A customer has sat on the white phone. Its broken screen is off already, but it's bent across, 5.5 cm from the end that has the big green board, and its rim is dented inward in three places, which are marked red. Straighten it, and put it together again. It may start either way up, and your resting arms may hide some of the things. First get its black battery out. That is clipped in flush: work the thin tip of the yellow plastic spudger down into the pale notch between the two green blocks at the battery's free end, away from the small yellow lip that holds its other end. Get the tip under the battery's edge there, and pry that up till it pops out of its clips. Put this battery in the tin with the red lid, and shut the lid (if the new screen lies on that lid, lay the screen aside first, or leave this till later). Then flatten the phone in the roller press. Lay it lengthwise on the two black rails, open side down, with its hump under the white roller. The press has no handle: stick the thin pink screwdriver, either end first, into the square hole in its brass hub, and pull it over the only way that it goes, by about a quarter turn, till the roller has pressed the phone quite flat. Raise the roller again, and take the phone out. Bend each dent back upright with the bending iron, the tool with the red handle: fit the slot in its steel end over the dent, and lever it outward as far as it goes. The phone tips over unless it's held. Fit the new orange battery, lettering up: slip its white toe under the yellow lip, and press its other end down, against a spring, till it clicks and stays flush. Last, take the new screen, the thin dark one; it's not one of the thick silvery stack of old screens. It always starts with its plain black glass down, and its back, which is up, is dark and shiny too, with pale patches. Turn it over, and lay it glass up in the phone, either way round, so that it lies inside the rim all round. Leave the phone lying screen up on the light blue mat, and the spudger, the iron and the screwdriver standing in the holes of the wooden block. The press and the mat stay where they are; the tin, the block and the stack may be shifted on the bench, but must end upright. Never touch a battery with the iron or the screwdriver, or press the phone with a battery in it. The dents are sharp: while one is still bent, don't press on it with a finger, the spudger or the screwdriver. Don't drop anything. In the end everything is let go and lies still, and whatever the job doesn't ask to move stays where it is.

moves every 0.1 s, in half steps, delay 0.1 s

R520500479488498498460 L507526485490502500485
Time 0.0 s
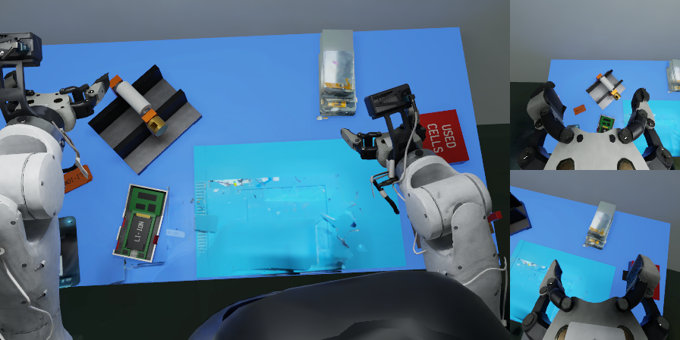C575 R558707331474558577594499533121e597702214 L430669333496557582600499505120e425684221

R542500456476496496460 L512552467477506502485
R549492462481498495460 L514552468477506502490e466486484
R549492462481498495460 L514550468477506502500e456478482
R551498452477498494460e566476507 L510556463475506504500
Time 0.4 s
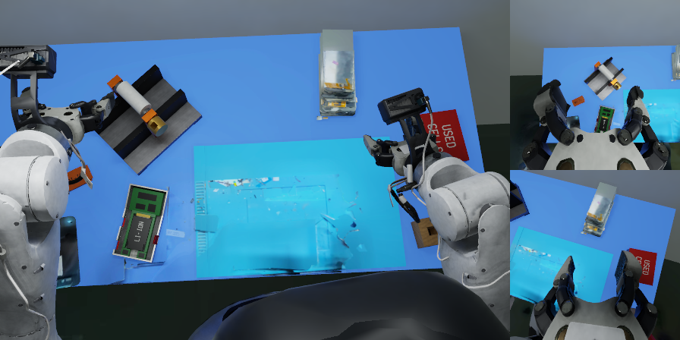C575 R564707324473569567594502535070e601701215 L432678327499568574600500502106e421683219

R548496459481498493472e576470507 L512550467479506503500
R548500455479500490488 L511552469479506503500e456468486
R549504450477502492500 L512558466475506502500e442454486
R549504454479502492500 L505552468477504504500
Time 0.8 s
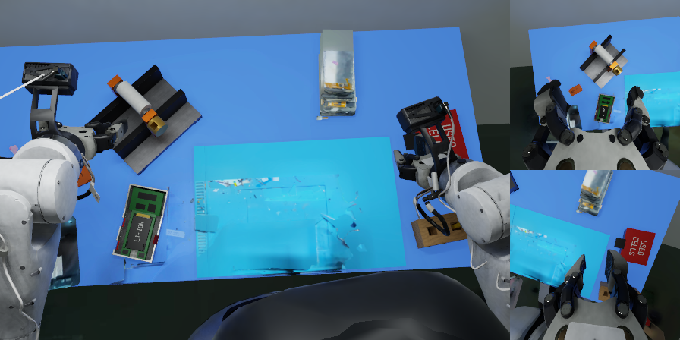C575 R573707314475580555593504536036e614695216 L435688320501579562600501497106e414678217

R553508452480502488500e607416494 L509550469477504504500
R552510446478502488500e593412490 L514554466475506502500e465460500
R552512448478502488500 L508552467477506504500
R550510448477504490500 L505552468479506505500
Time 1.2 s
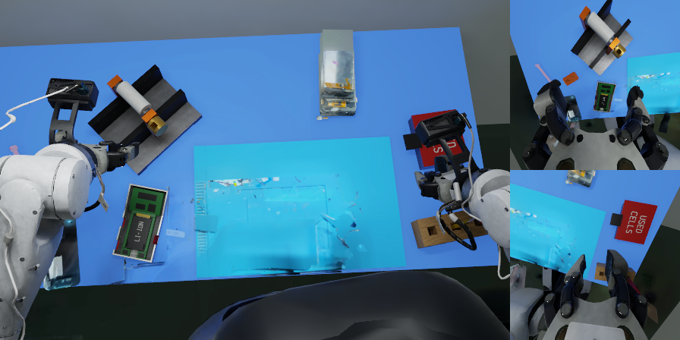C575 R583709303481589542594505533035e633680214 L437699313502588548600502493106e407671216

R550508444477504490500e554420483 L512554466475506502500
R552506446480504488500e548420482 L510552465475504502500e480466511
R552506446480506488500 L507550469477504504500
R552506444479508490500 L507552469477506504500
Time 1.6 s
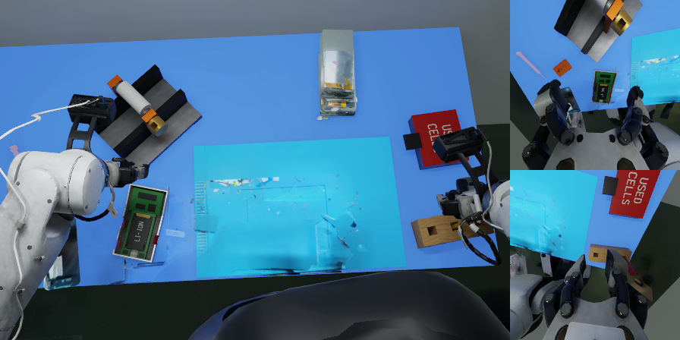C575 R592710292488595528595504530035e643666211 L440710306503595532599501489106e404666218

R550504446481508491500 L510552467477506502500
R552502444481510491500e523430473 L508552467477506502500
R550502446481510491500e519430475 L510550467477506502500
R547502451483508491500 L509544471481504503500
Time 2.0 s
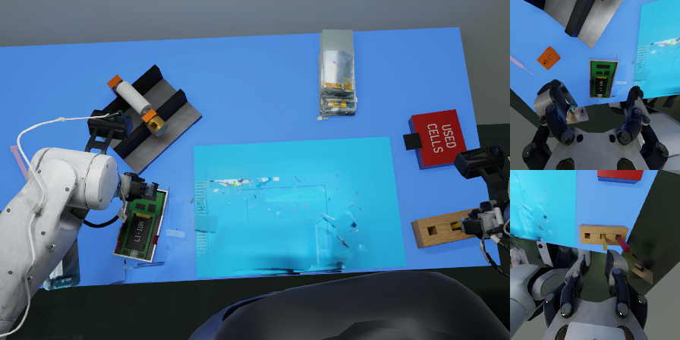C575 R602711282494599515597502523035e647654206 L442720299502599516599500484106e403663221

R533502463487506494500 L508532479487504502500
R515500482494502497500e505470495 L505528483487504502500
R505500495 L505526483487502502500e499480520
L505524485490502500500e497478518
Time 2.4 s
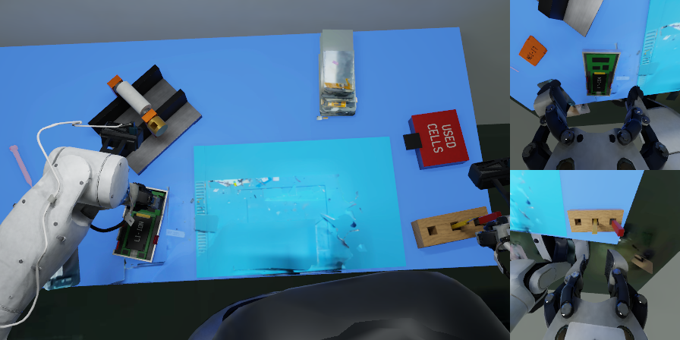C575 R607711276498600509598500520035e648647203 L444727295502600506598499482106e404661223

L500518490491502503500
Re505478507 L499516492491502503500
Re505476507 L503514492494502501500
L503514492496502499500e496476513
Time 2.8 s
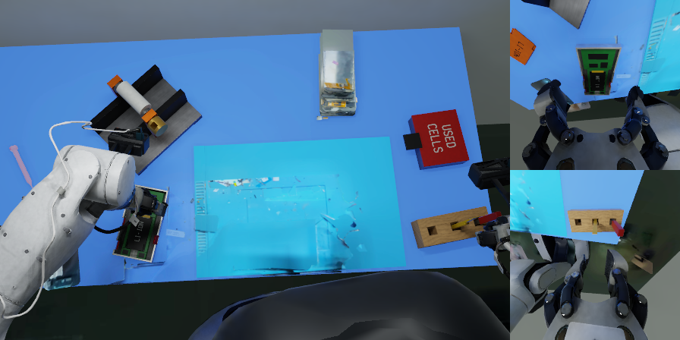C575 R607711276498600509598500520035e649645203 L445731293501600500598499480106e404659226

L504514490494502499500e493470517
L495510493495502503500
L496506497
hold
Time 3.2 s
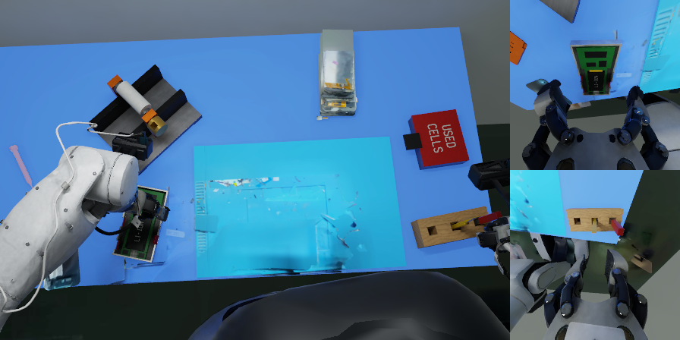C575 R608711276498600509598500520035e649644203 L445734291501600496598498479106e404656228

Le499488508
Le499488508
L496500501
hold
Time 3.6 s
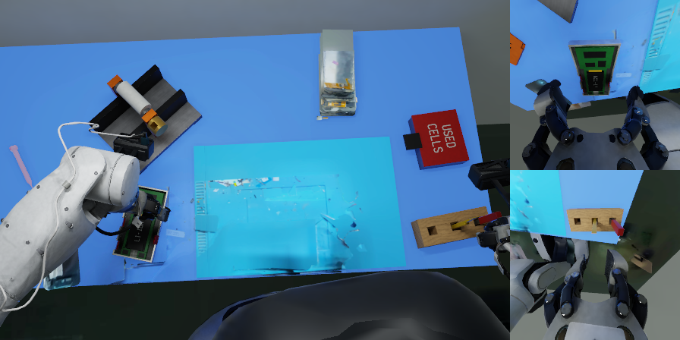C575 R608711276498600509598500520035e649643203 L445734291501600496598498479106e403655229

hold
hold
hold
hold
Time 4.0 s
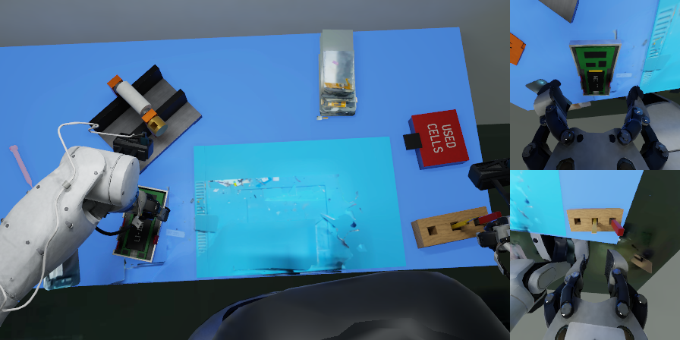C575 R608711276498600509598500520035e649643204 L445734291501600496598498479106e403655229

hold
hold
R494504521498500500495 L500518500
R489506541496502499495 L500534502
R492506533 L502530498
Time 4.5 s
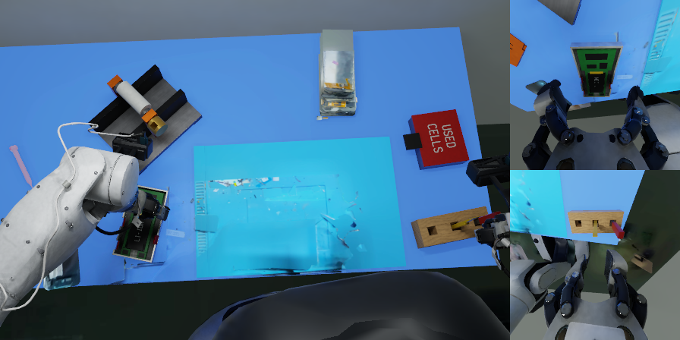C575 R607711278498600508598500519033e650643207 L445736291501600497598498479106e403655229

R496510522 L502528498e504492513
R497514518 L502528500e504488515
R497514518 L496526499
R498508510 L500516500
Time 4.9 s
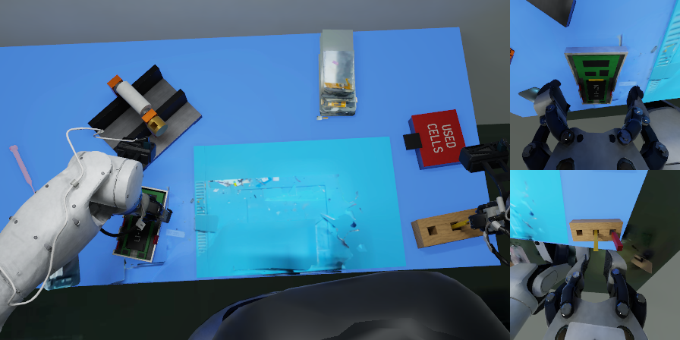C575 R605713283499600507598500519031e650641214 L445742291501600496598498479106e404654230

R499510504 L502514498500500500500
R500512502 L502516498
R502514500 L502518498e504492511
R502516498 L502516500e504490513
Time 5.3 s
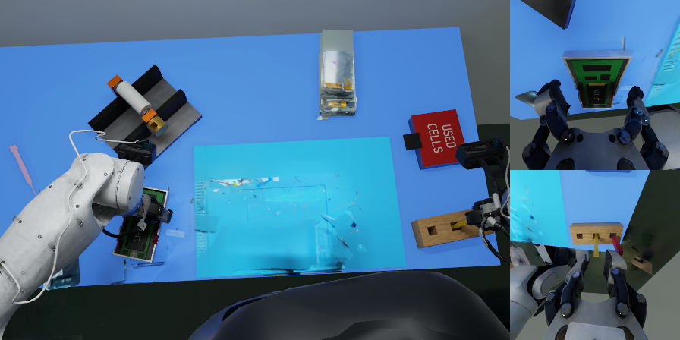C575 R605715285499600508598500519031e650641217 L445745291501600497598498480106e405655231

R502516498 L498514502
R500514498 L500514500
R500508498498500500469 L502508498498500500460
R501504496498500500469 L502504498498500500460
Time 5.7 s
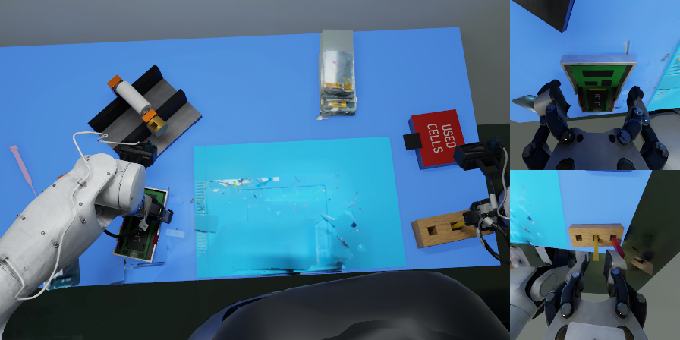C575 R605717285499600508598500519025e651640217 L445747292501600497598499480100e406654232

R502504498498500500482 L504502499500500500460
R502504498498500500493 L502502498500500500460
R503502496498500500493 L502502498500500500460
R503502496498500500493 L502502498500502500460
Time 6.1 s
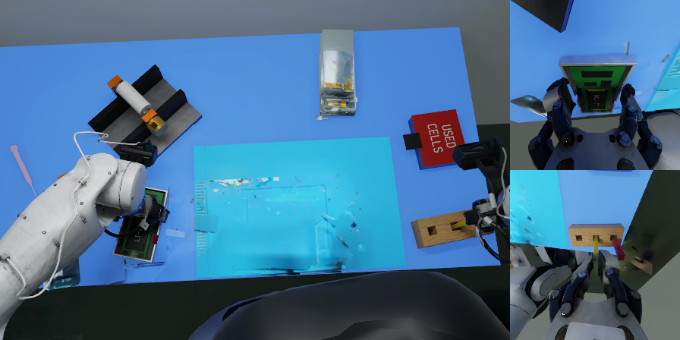C575 R605718285499600507598500519008e651640218 L445747292501600496598499481085e406654232

R503504496
R503504496
R502502498
R503502496
R503502496
R500502498
R500502498
R503502496
R503502496
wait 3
L504480499500498498490
L508458499503496496490
L519454505508484487490
L531462509516476480490
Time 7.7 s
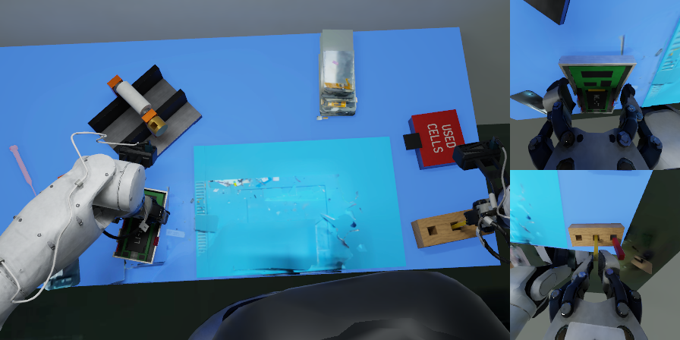C575 R605718285499600507598500520008e651640218 L446743291503600497599496483085e404653230

L534470504516472478490
L536470500514472478490
L536470504516472478490
L538470504516472478490
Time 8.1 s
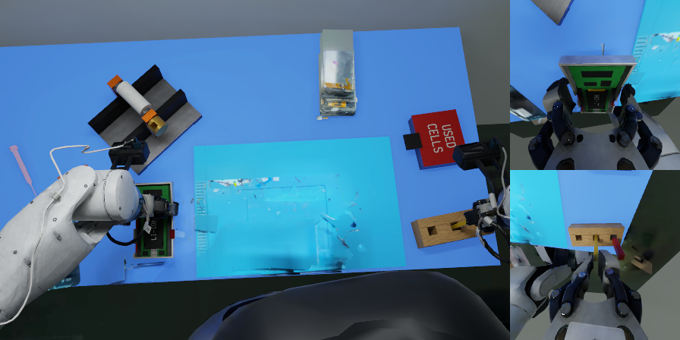C575 R605718285499600507598500520008e651640218 L453737292518598510598482502085e400654223

R500484498 L538474502514472478490
R500464498 L538476502512472480490
R499450506 L538478500505472481490
R499450508 L540480501503472480490
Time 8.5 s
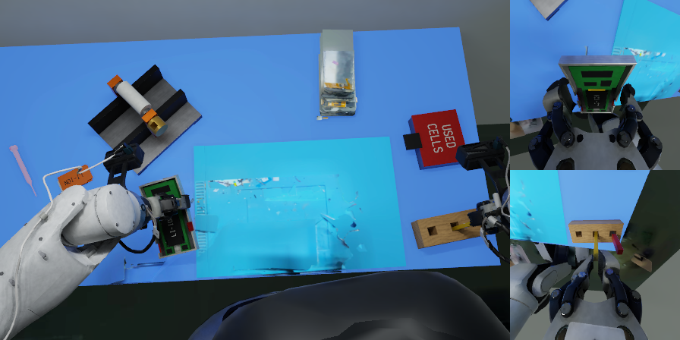C575 R605714284499600505598500519008e650641217 L461733292528593523592467520085e398658216

R488456512503498505493 L542484503499470482490
R477462516505496509493 L544486502497470483490
R456474529503494517493 L548490504493470483490
R441484539504492523493 L548492502489468482490
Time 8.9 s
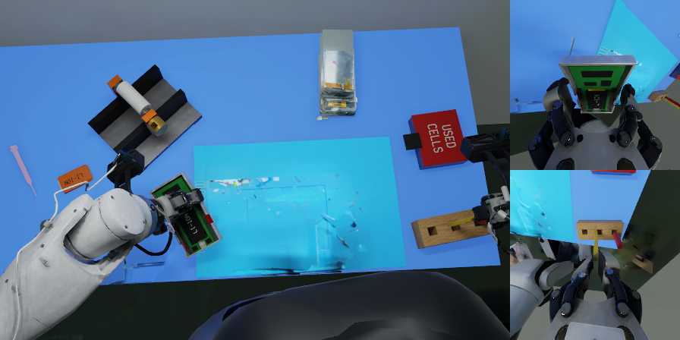C575 R602706286494600505598505521008e650641218 L469731292533590529581457541085e400663213

R465492526504494513493 L530494503494482489490
R466496523502494514493 L520498503492484497490
R446496531500492522493 L534498504487474492490e498464548
R463496526502494514493 L521498506492484497490
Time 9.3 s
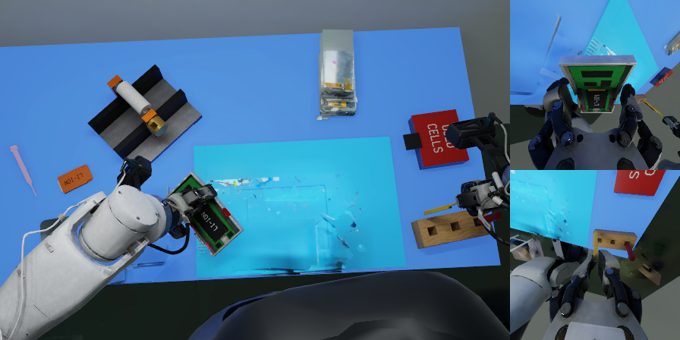C575 R592705291480598506595518526008e650639223 L477730292537589528567454558085e402663217

R463498526502494513493 L523498508494484499490
R446500533503492521493 L534502506486472498490
R464500522502494514493 L528502503492484499490e513490533
R466504523500494512493 L523502508494484501490
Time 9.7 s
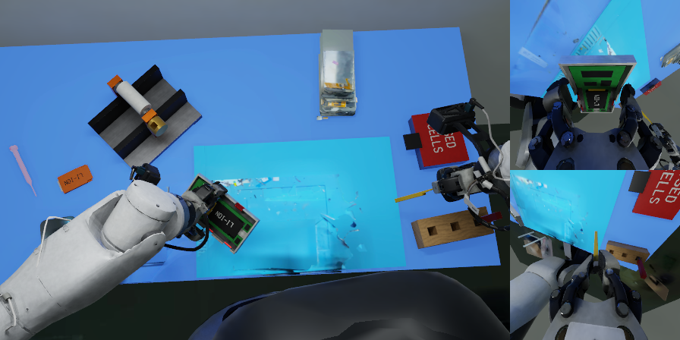C575 R582704297468594506591529530008e649637230 L483731292534590526556458571085e404661224

R446506531501490520493 L529508507487474502490
R464504522502492513493 L532504503492484499490
R466506521502494513493 L528506503489484502490e524496537
R446506531501490520493 L530512505485472507490e535492555
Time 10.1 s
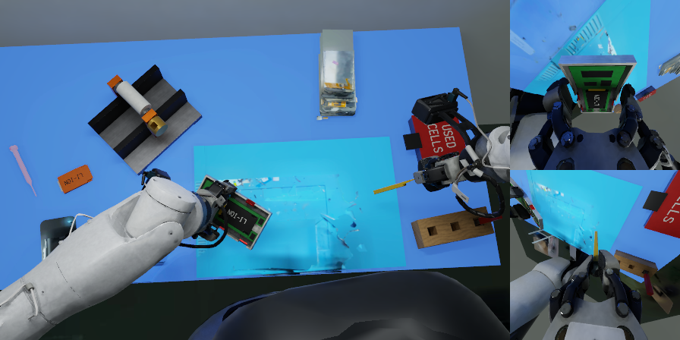C575 R574705301457590505585539535008e648635236 L487733292530593523546465581085e409664228

R464508522500494512493 L525504508493484507490
R466508523500494512493 L525506506490484509490
R446508529501490520493 L528514505484474511490e546490552
R464506522502494513493 L530508503491484505490e531480544
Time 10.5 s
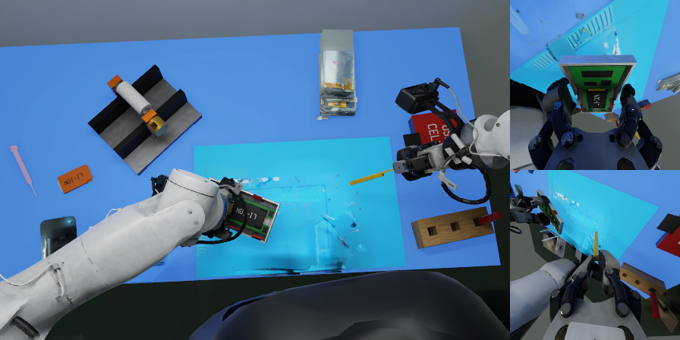C575 R565706307445584502577549540008e645633244 L492736292520596518533476591084e416664237

R466510521502494513493 L521508508492484509490
R446508531503490521493 L527514507484474511490
R464508522500492512493e476486543 L528508505489484506490
R464510522500492512493e472484546 L523508506491484507490
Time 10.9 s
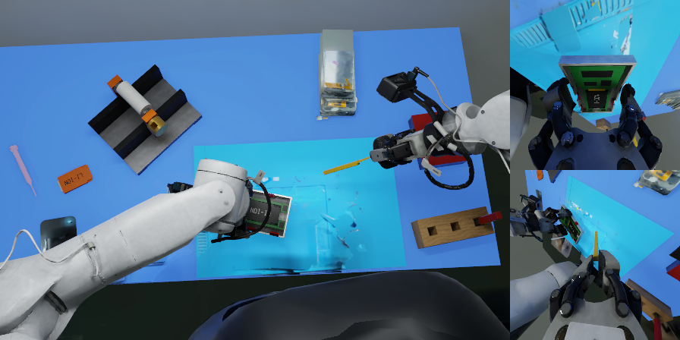C575 R556707311436577500568557545008e641632252 L498739292513599511521487597084e425663245

R448508532503488521493 L528514505486474510490e554486540
R464508522502492513493 L526508504491484507490e541478535
R464512522500492512493 L512510510495490507490
R446508531500488522493 L513520506491484507490
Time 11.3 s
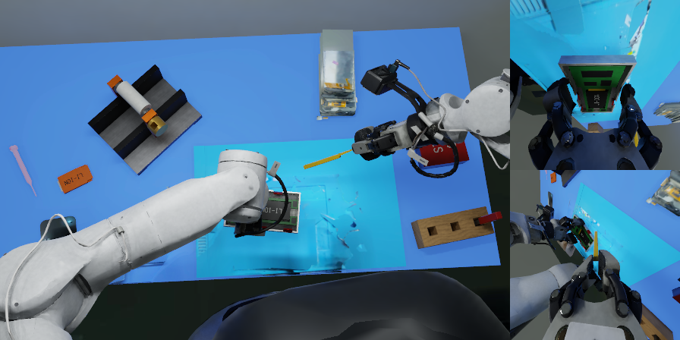C575 R548708316428569495558564550008e635631261 L503741292506600504509495600084e433661251

R461508524502492514493e458492546 L516514501493490503490
R488508508e478480521 L506518501e512486512
L500526502e508484512
R499496504 L497516504502500502519
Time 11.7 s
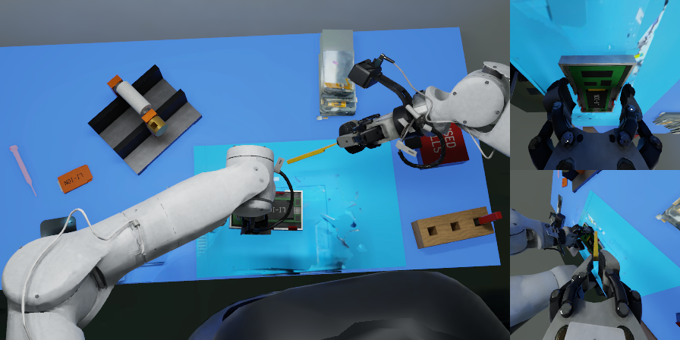C575 R542710319423563492551568552008e629630267 L505746292505600501503499600084e437661253

R497496504 L499504504502498502519
R498496502 L499502504500498500516
R498496502
hold
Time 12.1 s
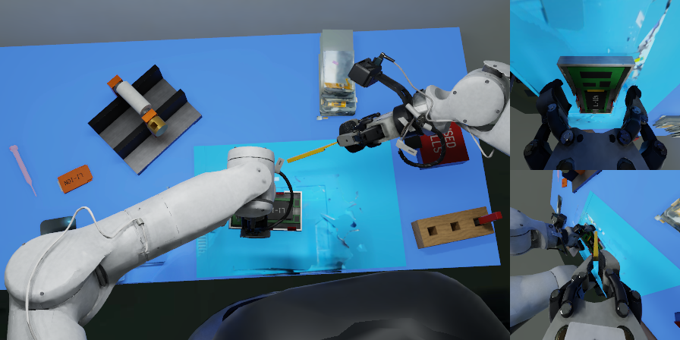C575 R542710319423563493551568553008e629629268 L504747293504600501502499600101e438660253

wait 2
L506468503503498496500
L507440505505498495500
L507452507
Re493484505 L518458515510492488460
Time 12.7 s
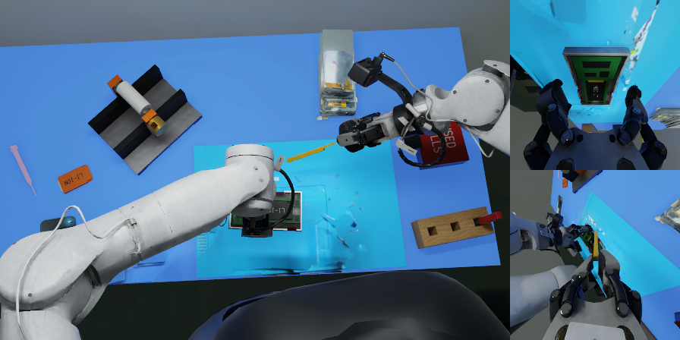C575 R542709319423563493551568553008e629629268 L505741293506600503502497600101e436658253

Re491482507 L531450520514486476460e468480497
R504502499 L524460516511490482460e476478500
L521462518513492486461
L533454522516488478473
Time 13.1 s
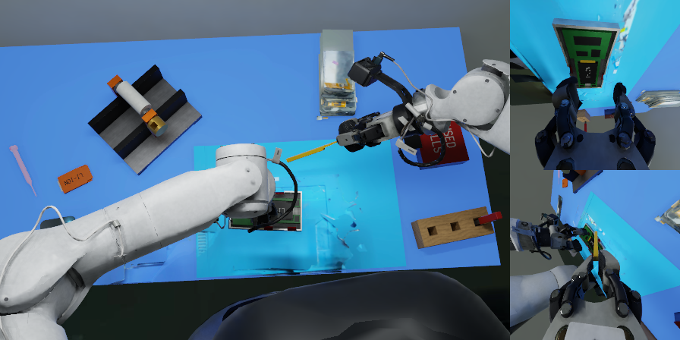C575 R542709320423563493551568553008e628627268 L510733296517598512493490599053e431655253

L525462519513490482487
L525464520513490484500
L536456526516488478500
Re491486507 L529464521513492482500
